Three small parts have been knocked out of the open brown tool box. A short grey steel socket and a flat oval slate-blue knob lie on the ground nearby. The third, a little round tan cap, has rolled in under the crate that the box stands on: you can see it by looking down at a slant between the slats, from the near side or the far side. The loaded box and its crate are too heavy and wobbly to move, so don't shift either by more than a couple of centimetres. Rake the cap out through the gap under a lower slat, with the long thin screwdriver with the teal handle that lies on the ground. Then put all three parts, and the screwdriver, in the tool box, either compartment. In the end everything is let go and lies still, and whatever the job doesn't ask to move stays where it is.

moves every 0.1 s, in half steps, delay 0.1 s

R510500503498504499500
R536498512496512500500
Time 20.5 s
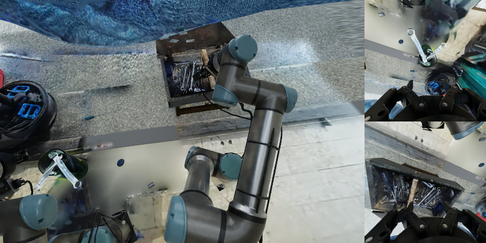C567 R520677376477589538413498451087 L358675287476588540412498452088

R578496523489526499500
R631494535483542498500
R685492539477558497500
R737490535471574499500
R785488517466588500500
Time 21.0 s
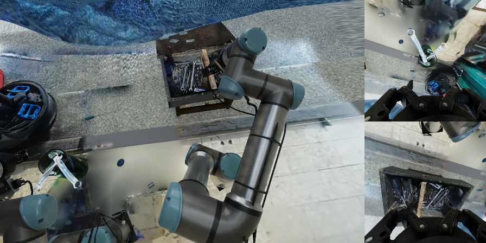C567 R534677380483592535406497465087 L358675287476588540412498452088

R732490507472570501500
R756490481470578502500
R778488449466586505500
R725490451471568503500
R751490418468578506500
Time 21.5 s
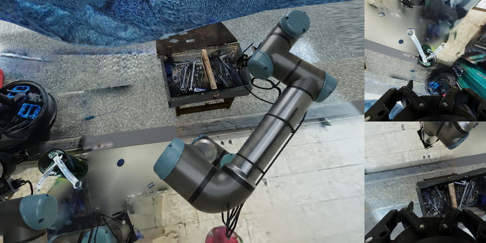C567 R573675380495597524400494506087 L358675287476588540412498452088

R766488382466586509500
R712490397473570508500
R726490363469578511500
R725488331468582513500
R676490360476566512500
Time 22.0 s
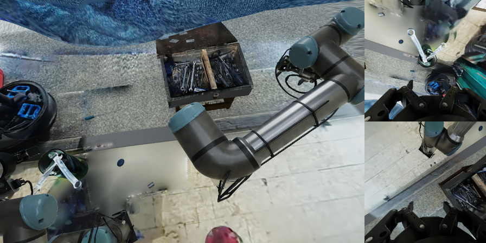C567 R608674366498600509411494546087 L358675287476588540412498452088

R674490332475570514500
R662490316474570516500
R653490300475570516500
R635490300475568516500
R608492322481558515500
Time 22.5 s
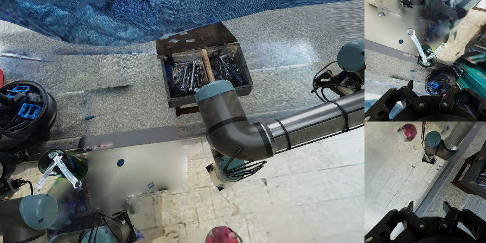C567 R635672340492600497435497576087 L358675287476588540412498452088

R575494361485544512500
R547496407491528509500
R526496446495516504500
R513498471496508503500
R507498486
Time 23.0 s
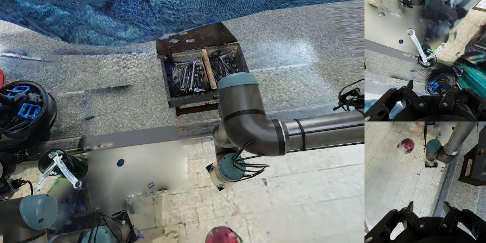C567 R646671321485599492452500588087 L358675287476588540412498452088

R504500493
R502500496
hold
hold
hold
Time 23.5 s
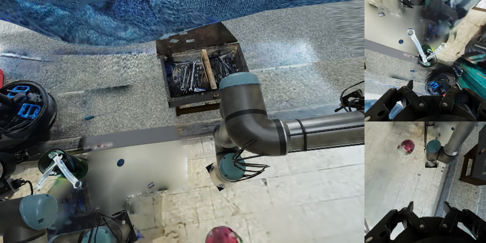C567 R647671319484598491454500589087 L358675287476588540412498452088

L501502507499498497500
L503508524500492491500
L504520552499484481500
L507532585497474471500
L507550619495462459500
L507572650491452448500
L503598678488440437500
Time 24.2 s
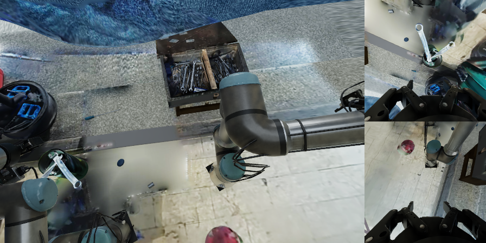C567 R647671319484598491454500589087 L359679296482591537417507444088

L498624698484430431500
L492654713481422424500
L490626664483438441500
L485646666480434440500
L481668664476430438500
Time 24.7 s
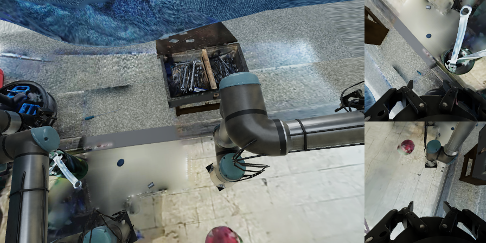C567 R647671319485598491454500589087 L358697324504596527447525419088

L476700670472420433500
L479664634476436447500
L476682627473434445500
L474692618470432446500
L473708612468430445500
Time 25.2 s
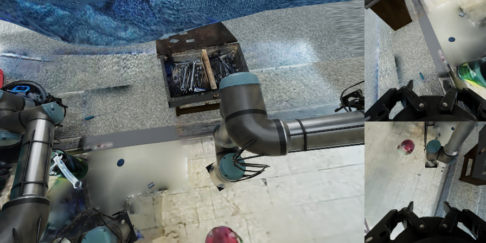C567 R647671319485598492454500589087 L356723347526595520487524404088

L472712601468430445500
L474700584470438450500
L477672565472448458500
L483630545478462468500
L490584528486474479500
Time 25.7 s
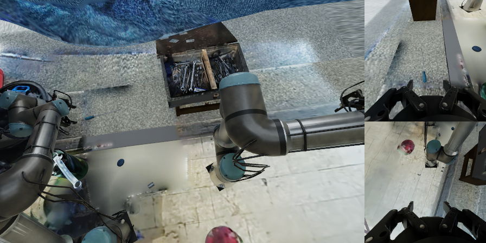C567 R647671319485598492454500589087 L352752361544588517524506403088

L494548515492486489500
L496526507497492494500
L498512504
L498506504
L498502504
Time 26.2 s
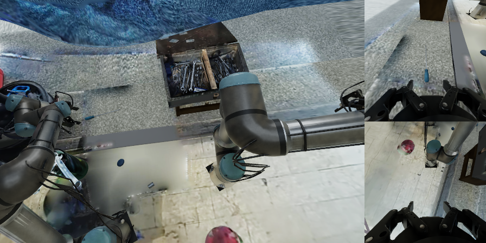C567 R647671319485598492454500589087 L351760363549586517532500405088

hold
hold
hold
hold
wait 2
L508508502500500500460
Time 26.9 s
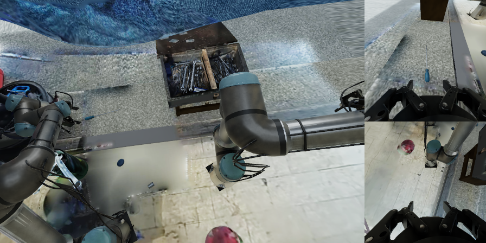C567 R647671319485598492454500589087 L351760364549586517533500406088

L515516506500498500460
L519524510500498500460
L526530511
L527534512500498500467
L527536512500498500481
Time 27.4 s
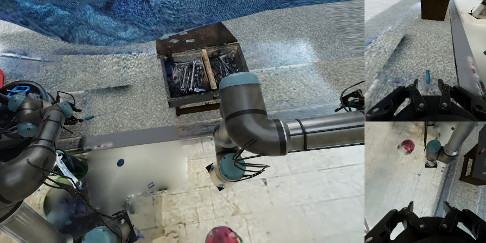C567 R647671319485598492454500589087 L352762365549586518534500406055

L528538510500498500494
L527538510500498500494
L525540509
L525540509
L520532506498500499460
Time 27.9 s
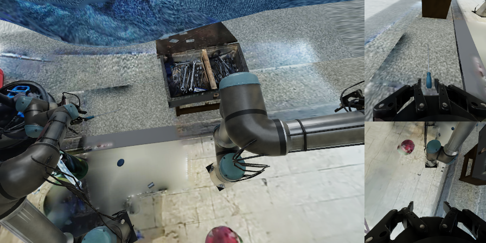C567 R647671319485598492454500589087 L356768367548586518535501406042

L514522503498500499460
L509514500498500499460
L507508499
L504506500500500500470
L503504499500500500484
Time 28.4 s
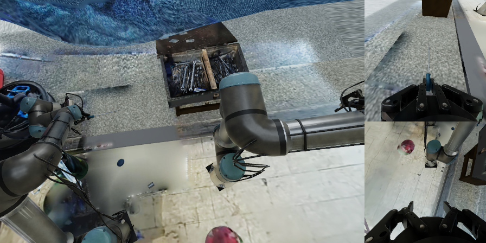C567 R647671319485598492454500589087 L358771367549586518535500406017

L503504499500500500484
L501502498500500500484
hold
hold
hold
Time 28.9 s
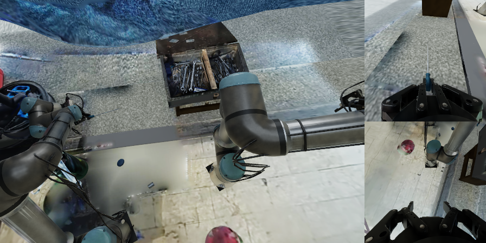C567 R647671319485598492454500589087 L358771367549585518535500406016

hold
L512472490
L525442484
L532420478
L536402478
L527422483
L518444487
L510466494
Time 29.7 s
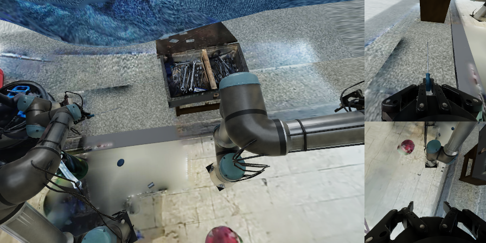C567 R647671319485598492454500589087 L362761365549585518535500406016

L504480497
L501490498
hold
hold
L497506501
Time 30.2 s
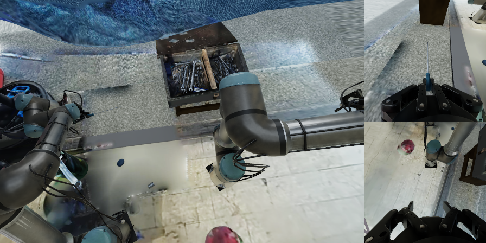C567 R647671319485598492454500589087 L363757364549586518535500406016

L499506502
L499506502
L499506502
L499506502
hold
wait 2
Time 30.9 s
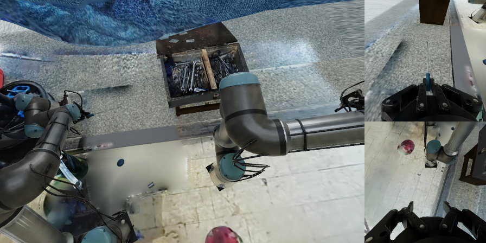C567 R647671319485598492454500589087 L363758364549586518535500406016

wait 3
L519484490
L538472479
L571450463499498502490
L599432450
L618420440
L628412432499496502490
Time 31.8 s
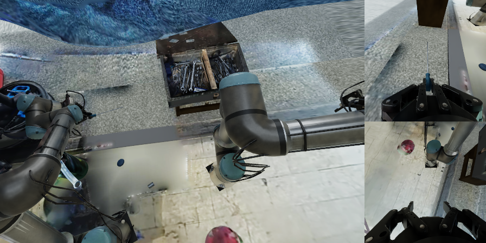C567 R647671319485598491454500589087 L370753361548586518535500406016

L635410429
L638408428499496502490
L638408426499496502490
L638408426499496502490
L638408426499496502490
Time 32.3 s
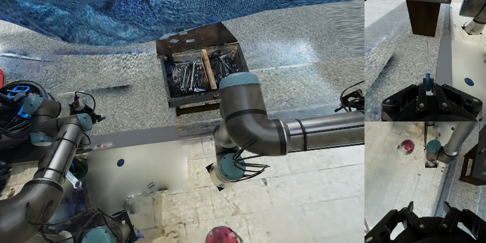C567 R647671319485598491454500589087 L390739351547586519537500407016

L638408426499494502490
L635412429
L632414429
L608430441
L584446452
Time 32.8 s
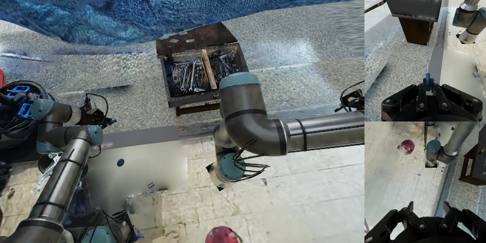C567 R647671319485598491454500589087 L411726340546587520539500408016

L556466466
L534480479
L518492487
L508496493
L505500496
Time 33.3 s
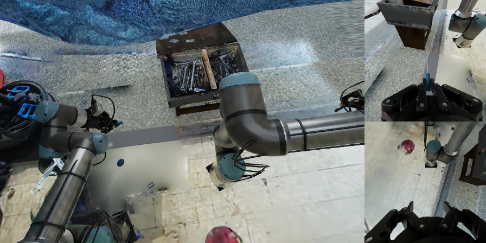C567 R647671319485598491454500589087 L419720336546587520539500408016

L502500496
L502502496
hold
L508504502497498501490
L532512512496496503490
L568522525495494506490
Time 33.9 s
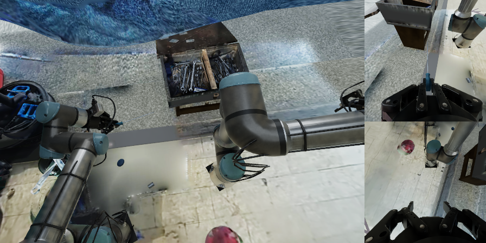C567 R647671319485598491454500589087 L420720335546587519540500408016

L614536537494492508490
L659550545492490511490
L701558547493488512490
L736564541494484511490
L761566529497482510490
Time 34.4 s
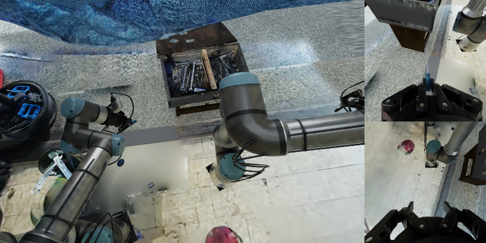C567 R647671319485598491454500589087 L438726340541590518544498410016

L705550518499486506490
L708548503500486504490
L706544491501486503490
L705542479502486501490
L689538475503486499490
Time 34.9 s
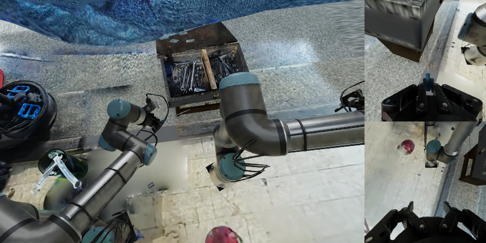C567 R647671319485598491454500589087 L471734343536591520551499414016

L648528476504488497490
L600520482503492499490
L560512489
L530508495
L514504499
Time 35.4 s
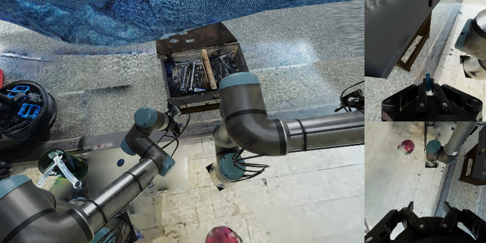C567 R647671319485598491454500589087 L492737340535591523555500417016

L506502501
L504502502
hold
hold
hold
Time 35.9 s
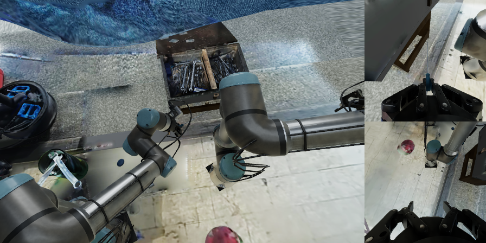C567 R647671319485598491454500589087 L493738339535591523556500417016

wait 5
L505510496500494500490
L509520491500488500490
L513526489500484500490
L517534484497482501490
L518538482497480501490
L518536482497480501490
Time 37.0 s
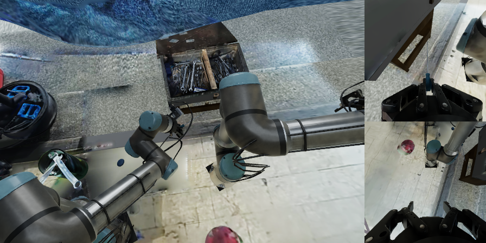C567 R647671319485598491454500589087 L495740339533591526560500420016

L520538483499478502490
L521540482499476502490
L520538483499478502490
L520540483499478502490
L518540482499478502490
